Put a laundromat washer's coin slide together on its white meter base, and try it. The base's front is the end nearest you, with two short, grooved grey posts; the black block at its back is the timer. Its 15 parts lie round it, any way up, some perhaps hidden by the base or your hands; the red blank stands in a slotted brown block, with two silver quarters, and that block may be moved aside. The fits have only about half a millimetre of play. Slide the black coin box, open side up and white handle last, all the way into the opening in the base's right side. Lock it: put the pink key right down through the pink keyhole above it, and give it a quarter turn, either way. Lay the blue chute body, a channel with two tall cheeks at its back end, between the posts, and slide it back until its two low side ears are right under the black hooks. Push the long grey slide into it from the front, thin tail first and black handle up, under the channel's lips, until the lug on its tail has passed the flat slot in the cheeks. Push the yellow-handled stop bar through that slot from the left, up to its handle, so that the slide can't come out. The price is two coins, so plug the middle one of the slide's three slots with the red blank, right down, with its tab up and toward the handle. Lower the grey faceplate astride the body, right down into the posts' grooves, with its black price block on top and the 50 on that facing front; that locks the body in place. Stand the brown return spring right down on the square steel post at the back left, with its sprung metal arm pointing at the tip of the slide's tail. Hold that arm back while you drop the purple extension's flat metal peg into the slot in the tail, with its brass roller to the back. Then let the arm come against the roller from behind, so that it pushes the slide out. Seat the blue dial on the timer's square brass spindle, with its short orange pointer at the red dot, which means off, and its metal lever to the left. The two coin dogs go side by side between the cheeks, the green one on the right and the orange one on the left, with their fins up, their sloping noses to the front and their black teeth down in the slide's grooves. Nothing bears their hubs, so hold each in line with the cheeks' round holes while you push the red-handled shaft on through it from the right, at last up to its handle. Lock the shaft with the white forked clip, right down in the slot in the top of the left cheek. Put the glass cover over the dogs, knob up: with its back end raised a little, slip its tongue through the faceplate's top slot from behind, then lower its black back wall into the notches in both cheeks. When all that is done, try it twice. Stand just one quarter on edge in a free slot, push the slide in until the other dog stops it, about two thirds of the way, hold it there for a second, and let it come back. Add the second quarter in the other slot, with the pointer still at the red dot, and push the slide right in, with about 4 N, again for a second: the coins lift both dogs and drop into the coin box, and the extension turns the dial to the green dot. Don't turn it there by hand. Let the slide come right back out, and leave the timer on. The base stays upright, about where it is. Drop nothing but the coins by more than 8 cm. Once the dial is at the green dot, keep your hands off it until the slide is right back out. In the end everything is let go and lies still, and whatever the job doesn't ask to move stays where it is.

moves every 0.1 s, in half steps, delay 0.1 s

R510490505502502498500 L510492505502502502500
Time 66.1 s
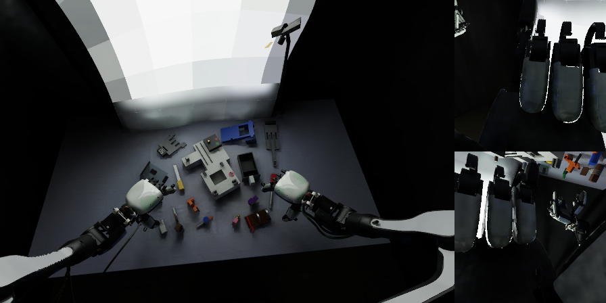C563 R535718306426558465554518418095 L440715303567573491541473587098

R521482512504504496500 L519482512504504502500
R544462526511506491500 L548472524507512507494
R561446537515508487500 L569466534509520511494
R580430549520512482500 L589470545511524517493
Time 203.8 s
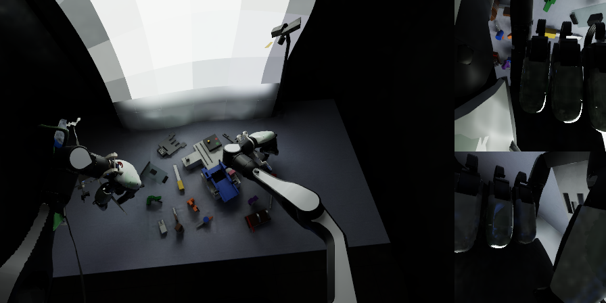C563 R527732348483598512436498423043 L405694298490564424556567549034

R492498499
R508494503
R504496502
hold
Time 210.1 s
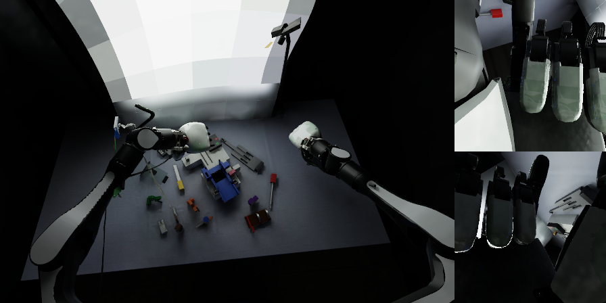C563 R569713346467592479541495409054 L465696346499598478589511545044

R529430390501456512500 L622502548523502484508
R515432391501458512500 L625502544522500482507
R503436392501460512500 L625506542523498484508
R495442393499462512500 L625510538521494486508
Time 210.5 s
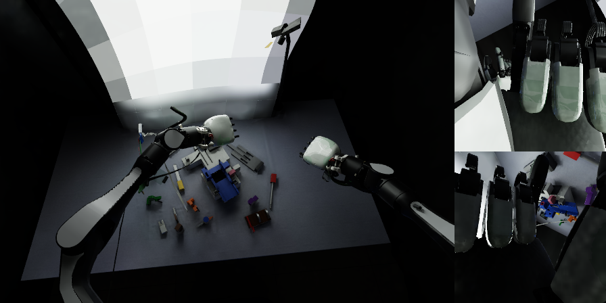C563 R570701326466589470568500426054 L487696356509599496589493545048

R492454405501468510500 L628520531519490488509
R491464415503474508500 L628528525519488490508
R497484444498486504500 L626544510517482493508
R505498468494494498500 L623556496512478497507
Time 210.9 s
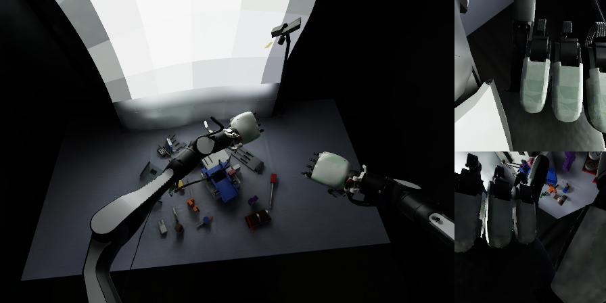C563 R568694311466588466580507440054 L508701362515598512583481552052

R505500492 L608574479512478501506
L568546480505486508505
L563554467499482510500
L556570450489472511500
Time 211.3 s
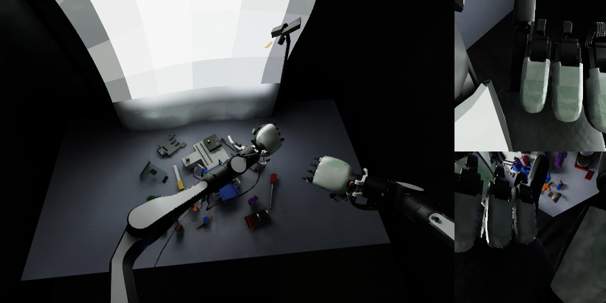C563 R568694310467588465580506440054 L522711360508597521579481558054

L556590430487470517500
L554604404484478523500
L546596399484482527500
L531554436491490515500
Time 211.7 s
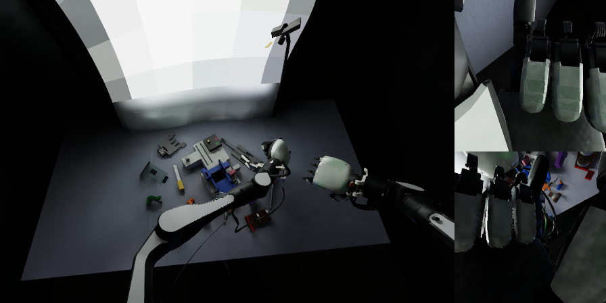C563 R568694310467588465580506440054 L528727348491598515568496573054

L518520473496496504500
L502496502
L493494507
L496498502
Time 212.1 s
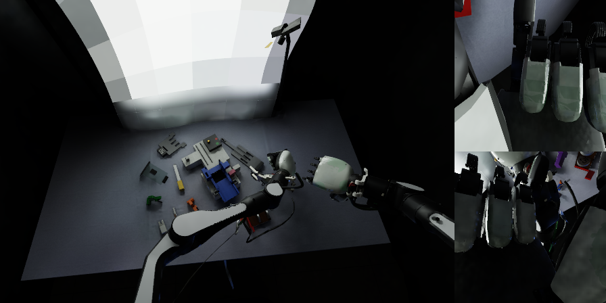C563 R568694310467588465580506440054 L532731342486598511566501575054

hold
hold
hold
hold
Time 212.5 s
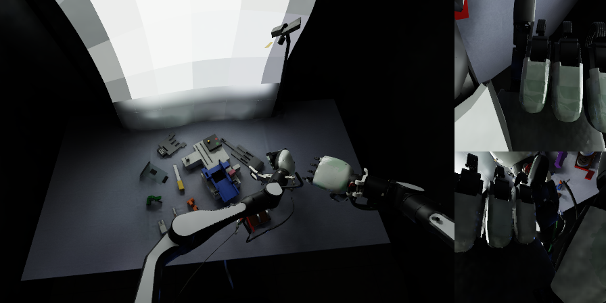C563 R568694310467588465580506440054 L531731343486598511566501575054

hold
L496508506
L489518511
L480530518
L474540520
L479534516
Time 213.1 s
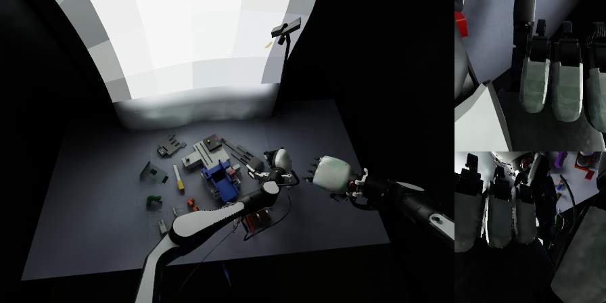C563 R568694310467588465580506440054 L528735345486598511565501576054

L485524513
L498512506500502500460
L502504502500502500460
L502504498500500500460
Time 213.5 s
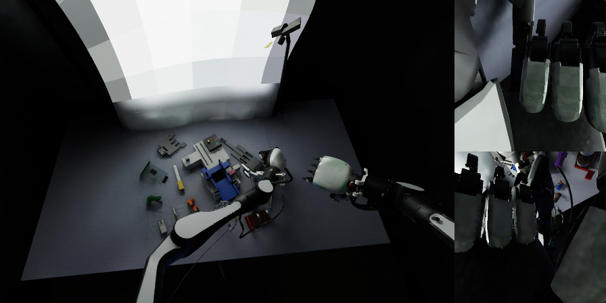C563 R568694310467588465580506440054 L525738348486598511565501576044

L502504498500500500462
L502504498500500500462
L500504496500500500462
L500498500
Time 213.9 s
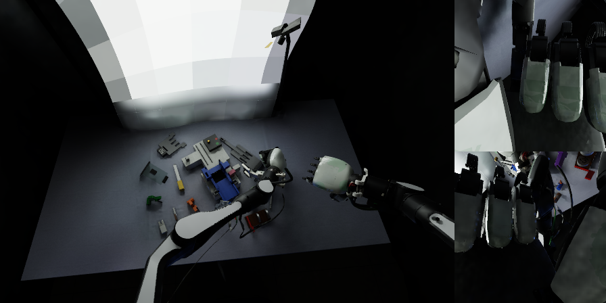C563 R568694310467588465580506440054 L525738348486598512565500576042

L498492502
L500480502
L502470502
L502450504
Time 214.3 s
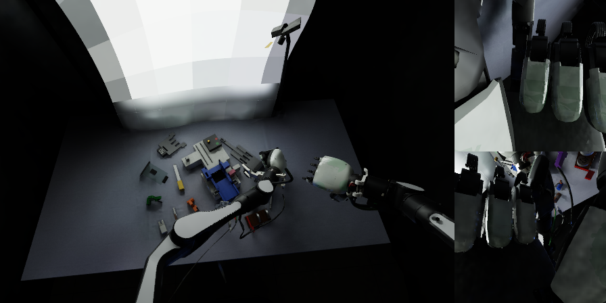C563 R568694310467588465580506440054 L526737347486598510566502575042

L499432508
L499446510
L497472510
L496492506
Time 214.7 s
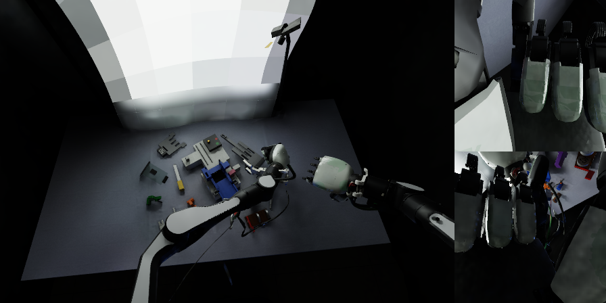C563 R568694310467588465580506440054 L526729348487599511566501575042

L496498502
L500494502
L502490504
L501492506
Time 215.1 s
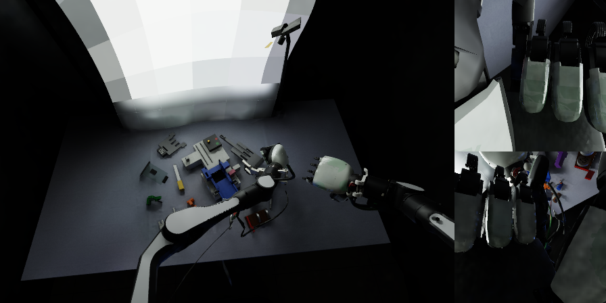C563 R568694310467588465580506440054 L526729347486599510565501576042

L500496504
hold
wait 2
L500482498502500502490
L498464496504502504490
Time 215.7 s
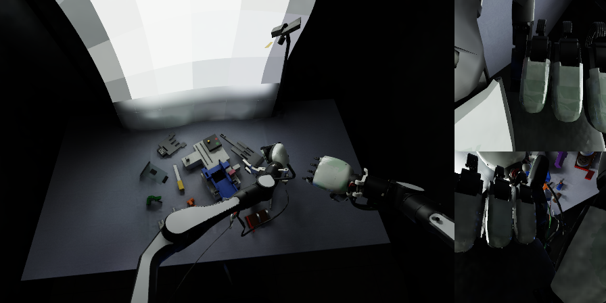C563 R568694310467588465580506440054 L526728348486598511566501576042

L493436485505504510490
L488422475506508519490
L478432452511512533490
L471450433516516544490
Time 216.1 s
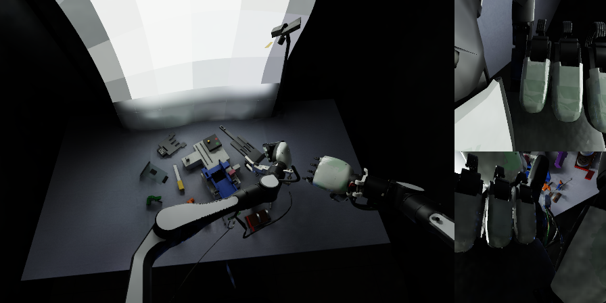C563 R568694310467588465580506440054 L523714344471594520570506571042

L467478409516520546490
L469494395516522544490
L476504384512522527490
L478506380507518511490
